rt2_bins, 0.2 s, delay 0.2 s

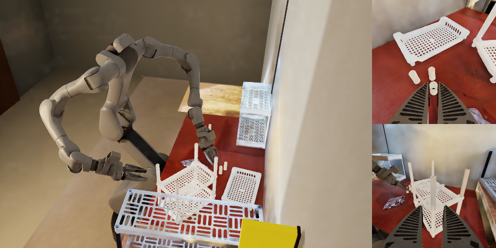R 272 -386 249, 80 45 -39, 49 -87 0, 50. L 536 43 54, 53 -35 -77, -56 -83 -1, 20. Camera 886 -1467 1398, -28 78 -56, 94 34 0

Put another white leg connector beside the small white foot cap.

0 128 128 128 128 128 128 148 129 128 124 128 128 128 239
